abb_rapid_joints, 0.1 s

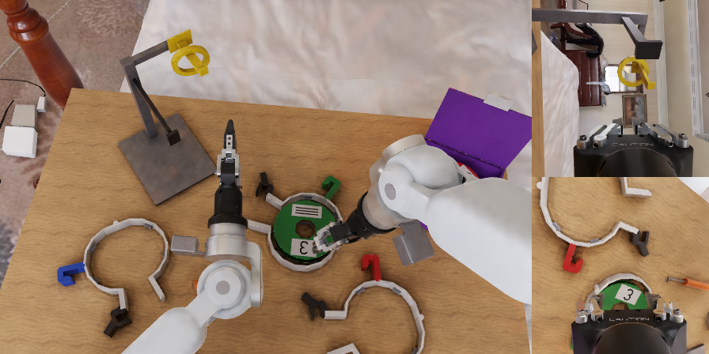R joints 60 61 -112 90 -45 46 3, 504 -101 196, 2 30 -95, -51 83 25, 66. L joints 42 -78 7 -92 -100 -46 -4, 670 109 283, 97 16 16, -16 -3 99, 16. Camera 154 -41 1076, 47 8 -88, 16 -99 0
T_ROB_R: MoveAbsJ [59.7,60.6,-112.2,90.0,-44.8,46.4,3.1], vmax, fine, tool0;
T_ROB_R: g_MoveTo 65.7;
T_ROB_L: MoveAbsJ [42.1,-77.7,7.5,-91.6,-100.4,-46.3,-3.9], vmax, fine, tool0;
T_ROB_L: g_MoveTo 16.0;

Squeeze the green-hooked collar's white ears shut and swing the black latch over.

T_ROB_R: MoveAbsJ [63.5,64.7,-118.3,90.5,-20.9,42.8,-8.5], vmax, fine, tool0;
T_ROB_R: g_MoveTo 71.8;
T_ROB_L: MoveAbsJ [41.5,-70.2,11.2,-99.8,-84.6,-41.7,-26.0], vmax, fine, tool0;
T_ROB_L: g_MoveTo 14.3;
